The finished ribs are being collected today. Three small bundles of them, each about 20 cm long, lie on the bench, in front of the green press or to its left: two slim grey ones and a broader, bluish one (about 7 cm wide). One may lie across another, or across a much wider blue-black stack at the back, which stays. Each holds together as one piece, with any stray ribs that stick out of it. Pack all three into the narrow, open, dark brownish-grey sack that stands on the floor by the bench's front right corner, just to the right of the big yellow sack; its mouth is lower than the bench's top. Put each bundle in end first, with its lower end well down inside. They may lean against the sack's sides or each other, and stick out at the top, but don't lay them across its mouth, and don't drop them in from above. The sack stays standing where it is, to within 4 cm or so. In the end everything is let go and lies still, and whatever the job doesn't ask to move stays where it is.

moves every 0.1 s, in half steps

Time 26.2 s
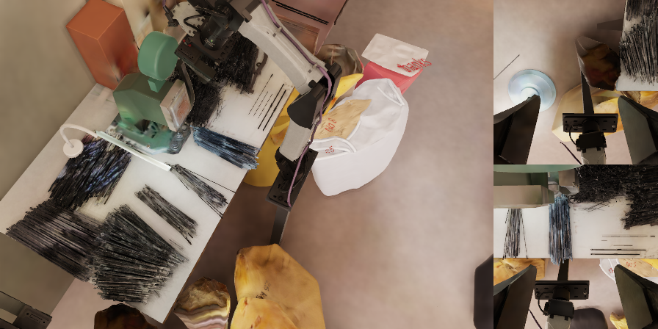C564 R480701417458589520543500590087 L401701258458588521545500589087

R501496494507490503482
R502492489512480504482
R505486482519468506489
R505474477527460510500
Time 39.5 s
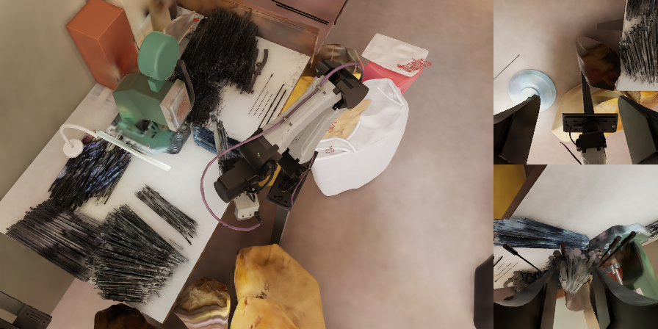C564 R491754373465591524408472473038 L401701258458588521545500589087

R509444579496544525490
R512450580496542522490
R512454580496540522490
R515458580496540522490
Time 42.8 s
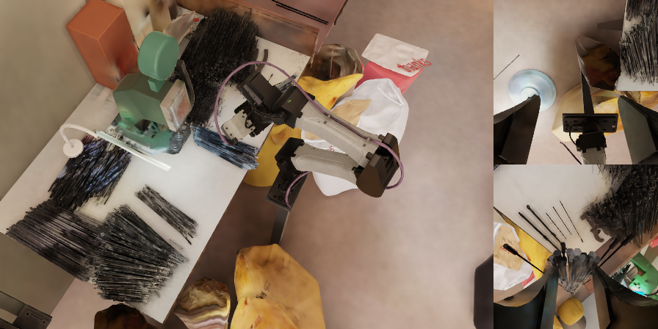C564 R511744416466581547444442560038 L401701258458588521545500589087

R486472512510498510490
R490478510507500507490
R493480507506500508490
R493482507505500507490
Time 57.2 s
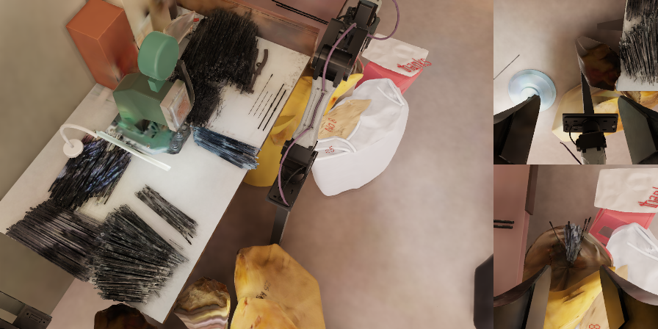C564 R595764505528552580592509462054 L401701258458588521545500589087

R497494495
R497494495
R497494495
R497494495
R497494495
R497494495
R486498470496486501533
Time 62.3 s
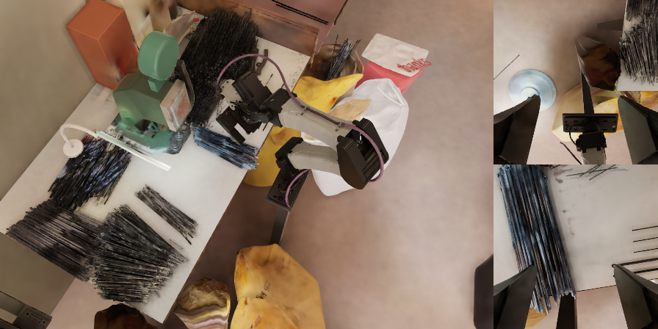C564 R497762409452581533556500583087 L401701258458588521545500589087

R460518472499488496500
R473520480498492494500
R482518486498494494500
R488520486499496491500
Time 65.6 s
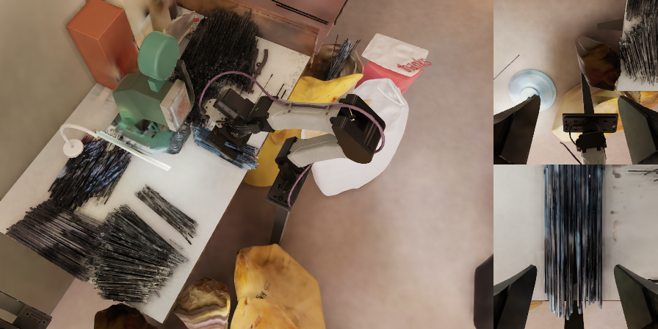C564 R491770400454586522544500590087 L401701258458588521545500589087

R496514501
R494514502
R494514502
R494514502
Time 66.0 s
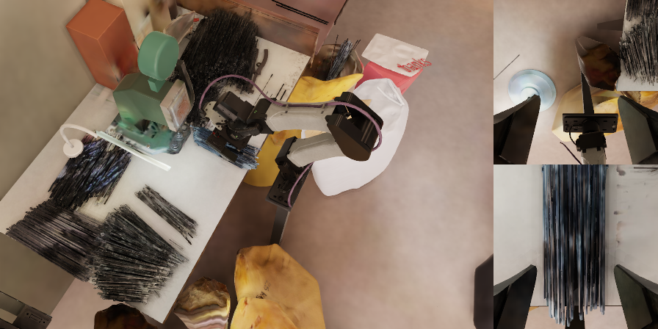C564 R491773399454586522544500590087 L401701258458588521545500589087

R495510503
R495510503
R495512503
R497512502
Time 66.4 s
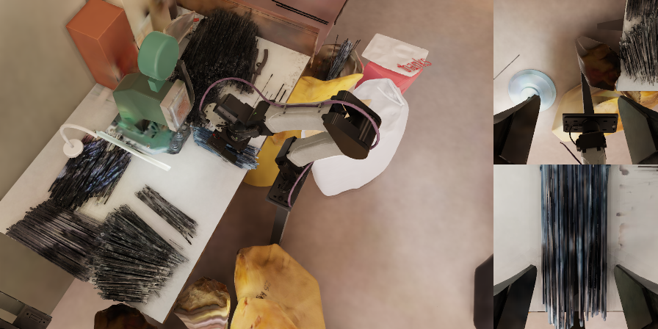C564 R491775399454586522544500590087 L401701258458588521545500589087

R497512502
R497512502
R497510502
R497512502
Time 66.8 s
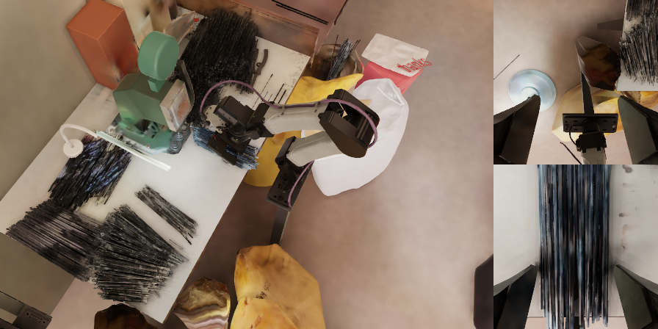C564 R490777400454586522544500590087 L401701258458588521545500589087

R497514502
R502516499
R507522495
R511528492495500493500
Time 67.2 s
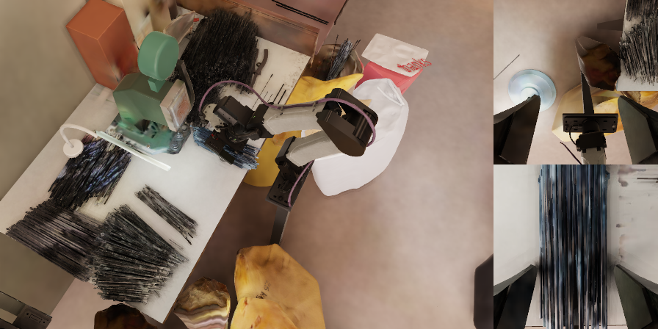C564 R488777401450583525544500590087 L401701258458588521545500589087

R500500500500500500500
R500500500
R506500498
R508502497
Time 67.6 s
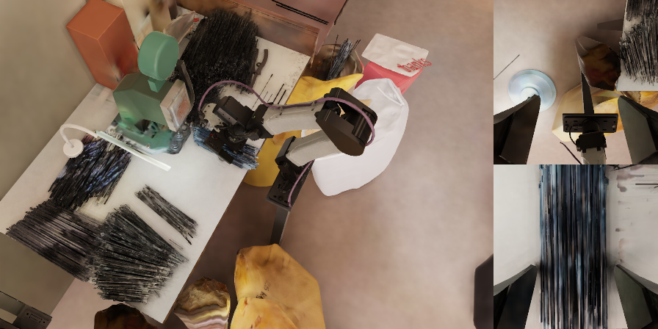C564 R487777401450583525544500590087 L401701258458588521545500589087

R508502497498500497460
R508502497498500497460
R508504497498500497460
R508504494498498497460
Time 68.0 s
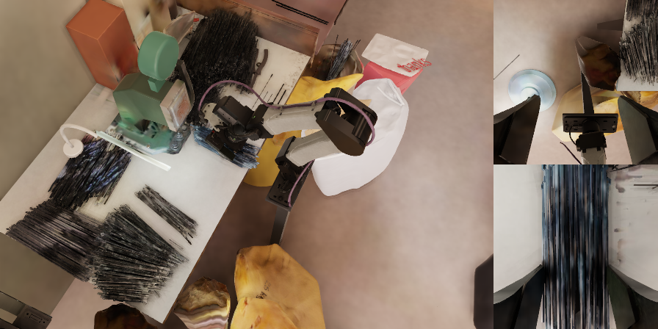C564 R487777402450582526545500589067 L401701258458588521545500589087

R508504494498498497460
R508504494498498497460
R508504494
R508504494
R508504494
R507504495
R507504495
R507504495
R507504495
R507504495
R507504495
R508504497
R507504495
R507504495
R508504497
R508504497
R507504495
R507504495
R508504497
R508504497
R507504495
R507504495
R508504497
R508504497
R507504495
R507504495
R508504497
R509490496497500495490
R511476495497500495490
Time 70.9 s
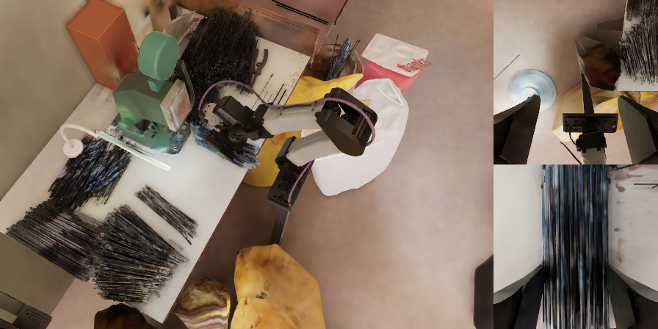C564 R488777401450583525545500589067 L401701258458588521545500589087

R504450502500512500490
R488424514505522507490
R473412521508532514490
R458404527512540524490
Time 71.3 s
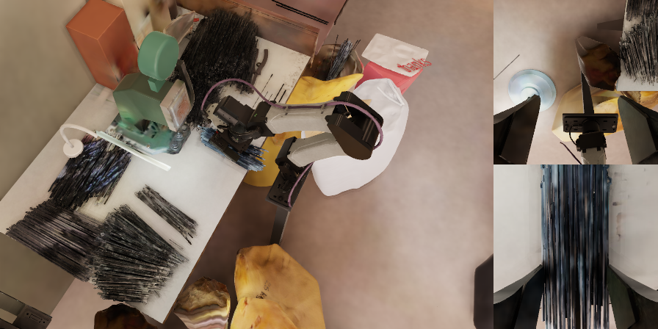C564 R492773399458587526551499586067 L401701258458588521545500589087

R452410529514540527490
R452420526514538527490
R457430523513536525490
R458434520513536525490
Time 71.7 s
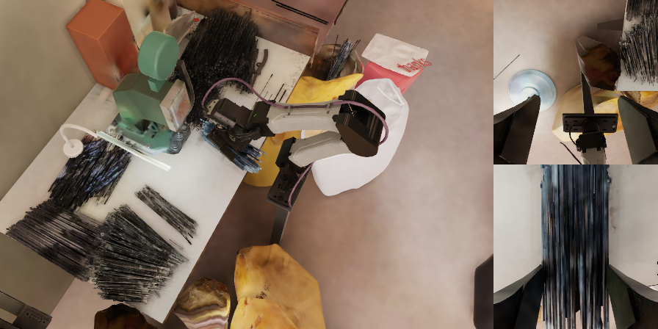C564 R492770398461586533562498579067 L401701258458588521545500589087

R458436520511536526490
R458438520512536528490
R457438518512536528490
R457440516513534525490
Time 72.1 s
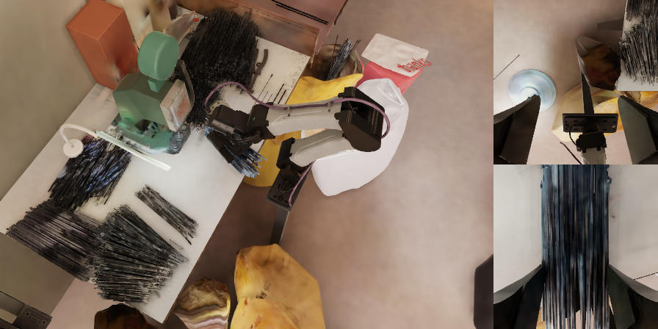C564 R493770396465585538571498571067 L401701258458588521545500589087

R460442516513536525490
R461444518513540525490
R472450520512548524490
R479454519512556521490
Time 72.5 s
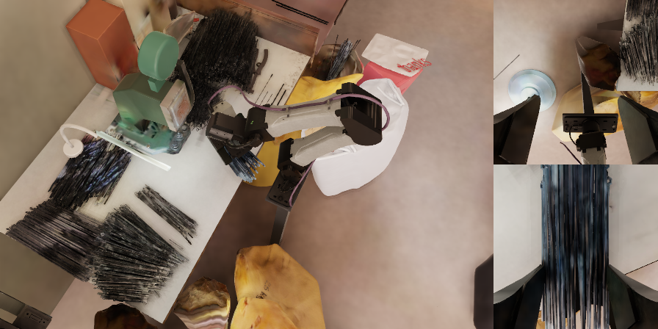C564 R493769395469584544580498560067 L401701258458588521545500589087

R486454515512562521490
R490456510512566521490
R490456503511566519490
R490458497513566518490
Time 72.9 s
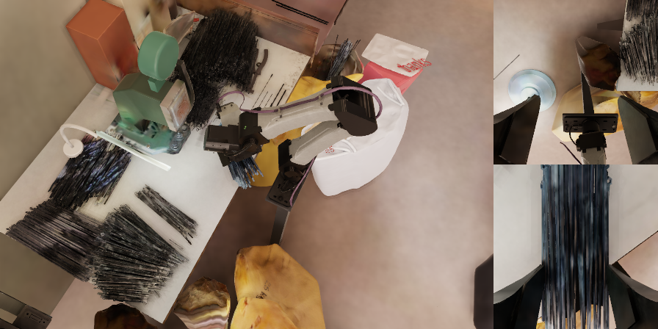C564 R495768391481584550592498538067 L401701258458588521545500589087

R491460494513566515490
R491460491515564514490
R487462489514562512490
R484466487512558514490
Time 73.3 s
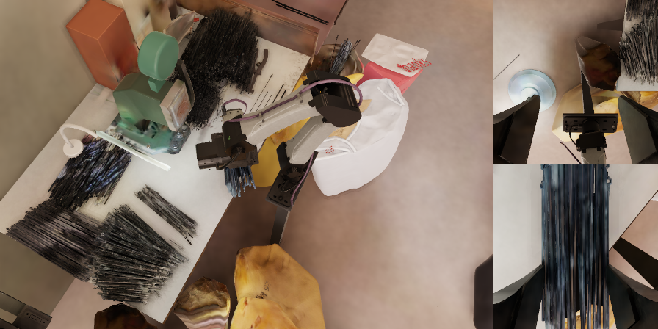C564 R495768386494584554599499513067 L401701258458588521545500589087

R469474488512544516490
R461480491512532516490
R460486492509520513490
R464484498508514511490
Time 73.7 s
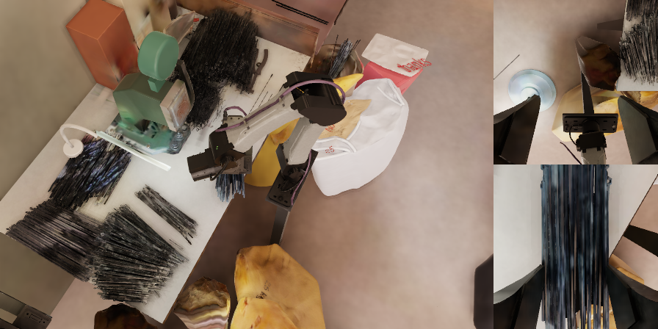C564 R492769382499583555600503498067 L401701258458588521545500589087

R478486503509508506490
R486488508510504503490
R490490507510502497490
R494492509510500497490
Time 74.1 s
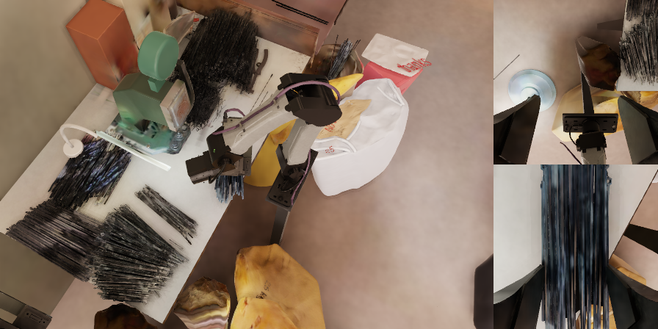C564 R492770382501583556600502496067 L401701258458588521545500589087

R497494510511500495490
R500494510511498495490
R501496512511498495490
R500492510509498496490
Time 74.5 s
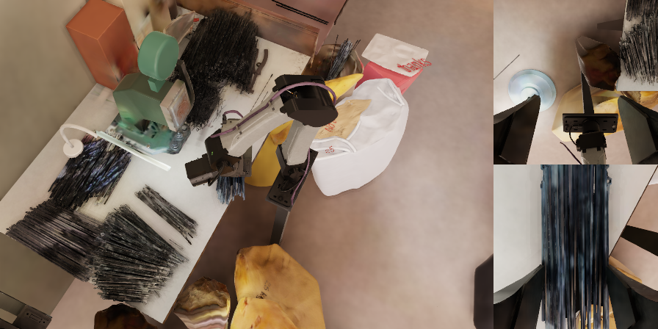C564 R492771382503582557600499496067 L401701258458588521545500589087

R498490511510500497490
R498490511510500497490
R498490511510500497490
R496488512509500499490
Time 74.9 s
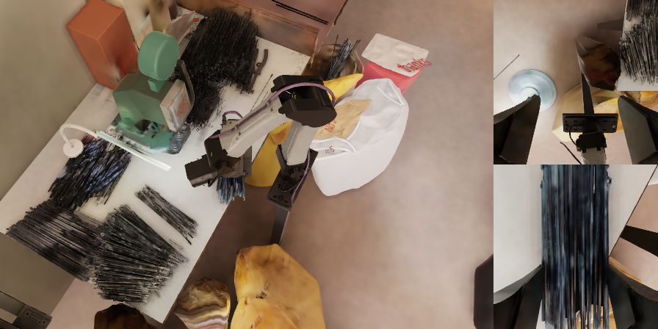C564 R493771382503582557600498496067 L401701258458588521545500589087

R496488512509500499490
R496486512509500499490
R496488512509500499490
R498492511509500499490
R499498508507500500490
R499502508506500498490
R500506507
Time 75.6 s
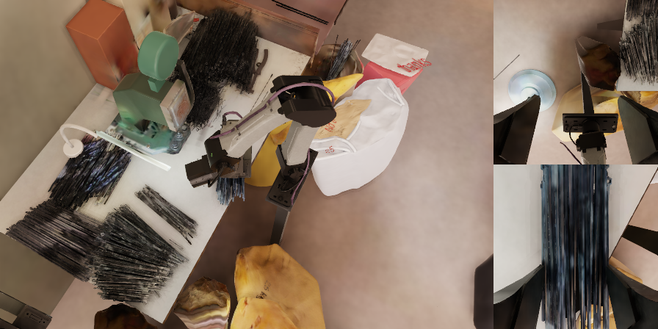C564 R492772381503582557600499496067 L401701258458588521545500589087

R502508506
R500508507506500498490
R501508504
R499508506504500499490
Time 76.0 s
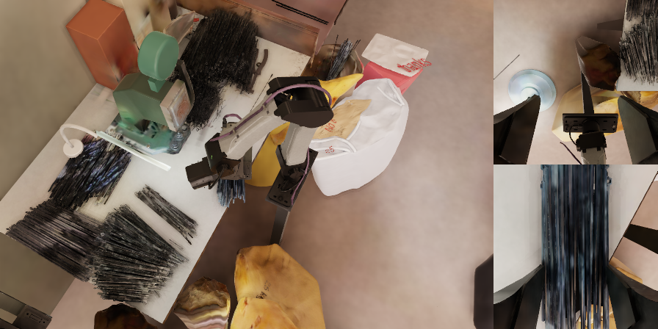C564 R493775381503583556600498496067 L401701258458588521545500589087

R499506506
R500508507
R499508508506500498490
R500510510506500498490
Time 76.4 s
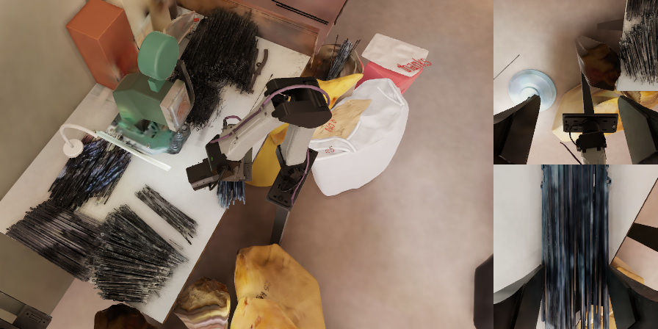C564 R493777380503584555600499496067 L401701258458588521545500589087

R500512510508500497490
R500512510508500497490
R500500500500500500490
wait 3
R500500500500500500521
R500500500500500500521
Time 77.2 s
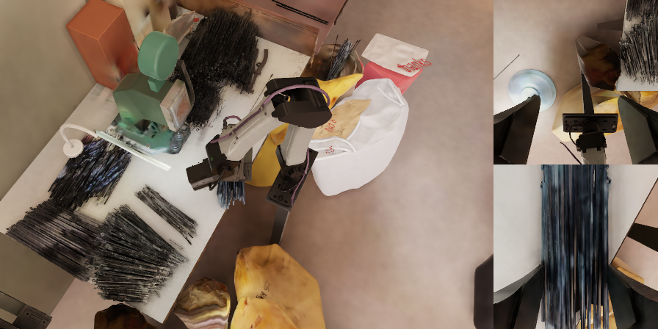C564 R493777380503584555600499496076 L401701258458588521545500589087

R500500500500500500519
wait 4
R512482504503500493500
R525464507504500488500
R512444499496494491500
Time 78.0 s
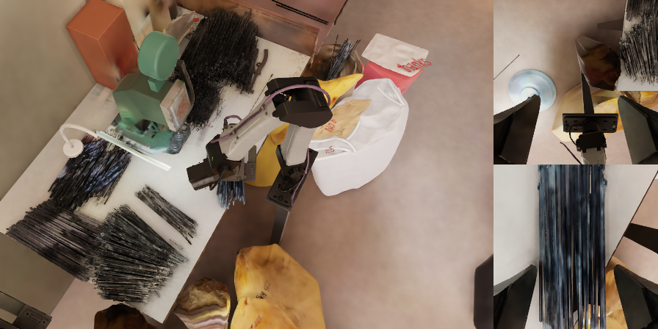C564 R494775381504583555600497496086 L401701258458588521545500589087

R495426489488488496500
R482438486475484503500
R486456488468480503500
R500478493463478499500
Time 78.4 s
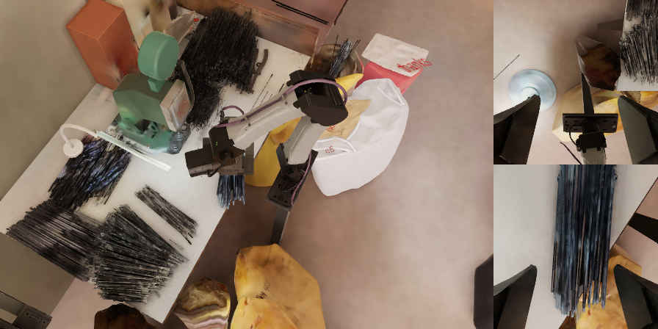C564 R491767379497590544600502502086 L401701258458588521545500589087

R498488487460474502500
R495492489454474508500
R493494490452476512500
R490492500451480517500
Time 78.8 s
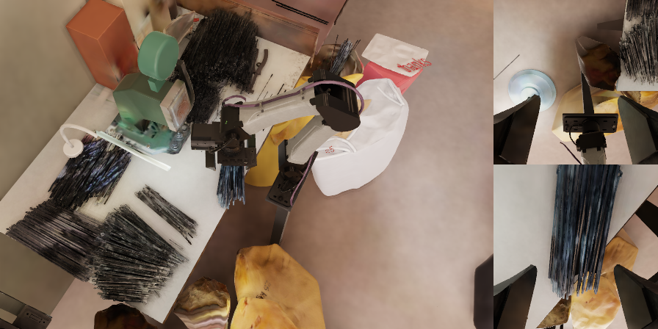C564 R492766380493597524600506506086 L401701258458588521545500589087

R487488502452482522500
R485488506454484525500
R481486508456484528500
R477488516462488529500
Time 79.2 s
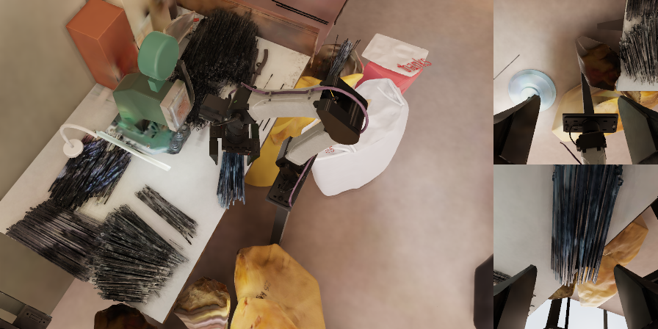C564 R493766384486599502599514503086 L401701258458588521545500589087

R473490521468490528500
R474492516477490523500
R482500513483494514500
R486502512490498510500
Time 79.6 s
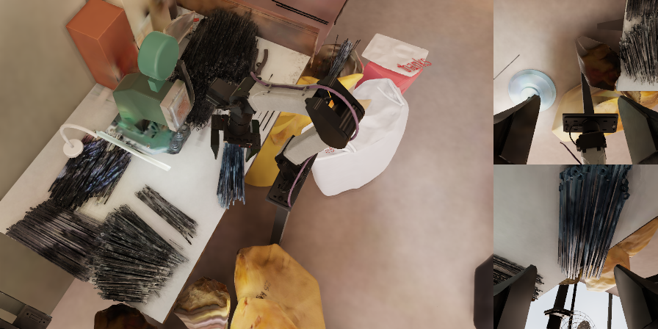C564 R492766387479597491598521500086 L401701258458588521545500589087

R490504514492504506500
R492504516492506503500
R493506515494508502500
R494506516494508502500
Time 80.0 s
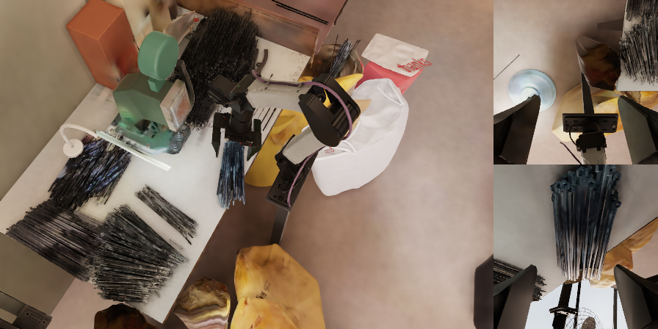C564 R493767389481597489598519495086 L401701258458588521545500589087

R494506516494508502500
R493504515495506503500
R491502509
R489498505499500506500
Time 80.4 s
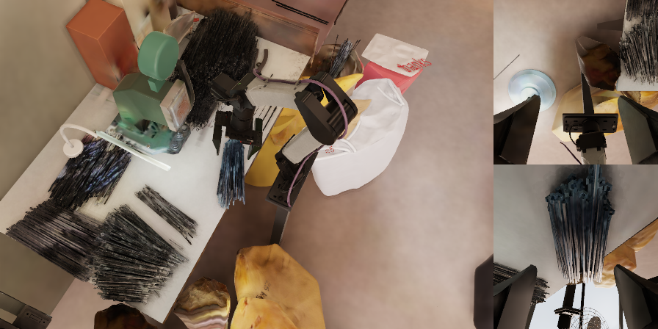C564 R493768390481598489598518492086 L401701258458588521545500589087

R488498504499500506500
R488498504499500506500
R488498504499500506500
R488498504
R488498504
R490498503
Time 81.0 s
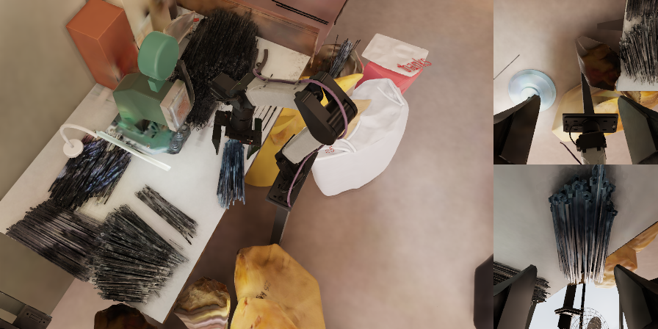C564 R493768390480597489598519492086 L401701258458588521545500589087

R492498503
R495498503
R497498502
hold
R497498502
hold
R497498502
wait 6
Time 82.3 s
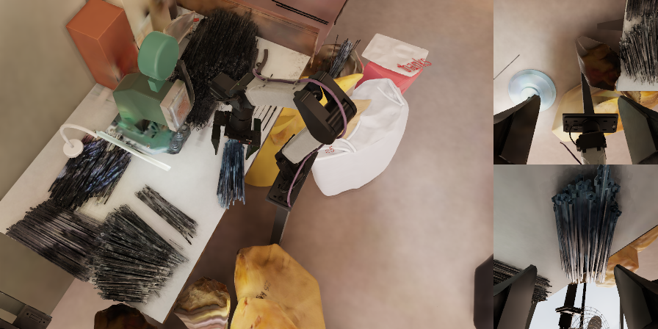C564 R492768390479597488598520492086 L401701258458588521545500589087

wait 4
R495500503499500498500
R492504506495500496500
R490506507494500495500
R490506507495498493500
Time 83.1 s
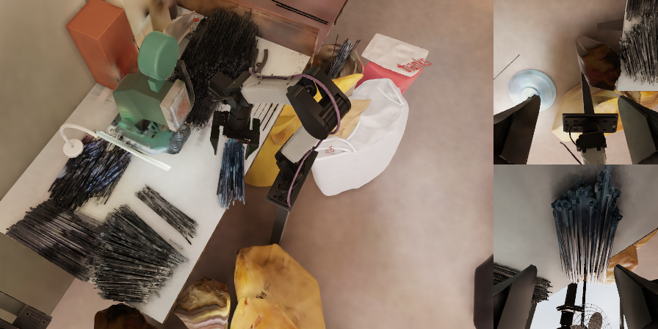C564 R491769391482597485598517491086 L401701258458588521545500589087

R493508505495498493500
R497510502495496493500
R500514500494496492500
R500514500493496490500
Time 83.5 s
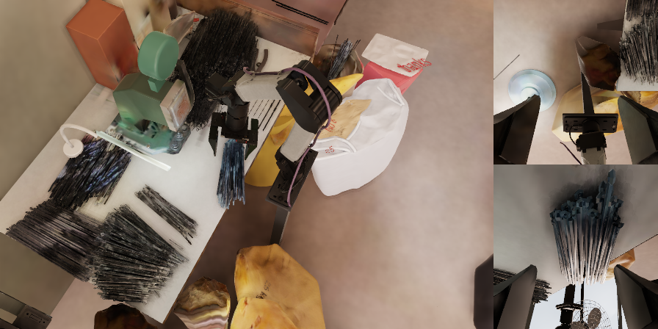C564 R491772391487597481599512492086 L401701258458588521545500589087

R498512501494496492500
R498512501494496492500
R502512499494496492500
R502510499494496492500
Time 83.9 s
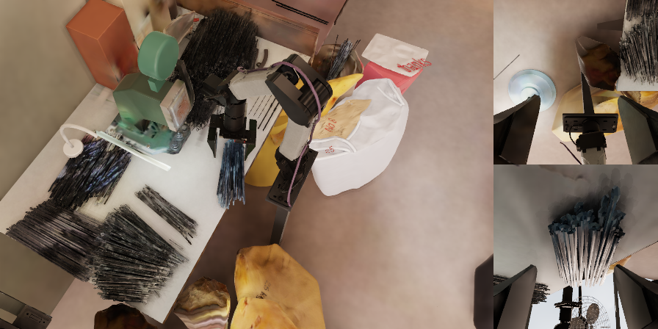C564 R491774392491597478599507493086 L401701258458588521545500589087

R503512498494496492500
R503514498494496492500
R503512498494496492500
R503514498491496491500
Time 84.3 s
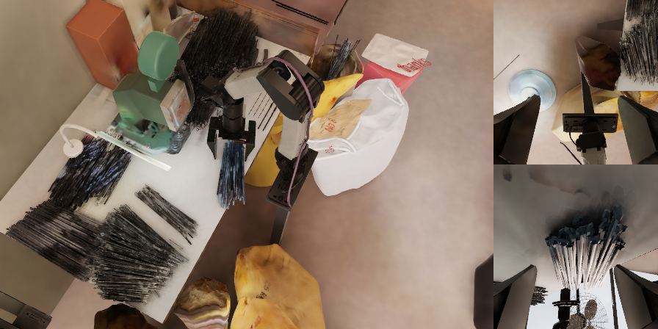C564 R491776392495597475600503494086 L401701258458588521545500589087

R503514498491496491500
R505512497491496491500
R507512495493498490500
R505512497493498490500
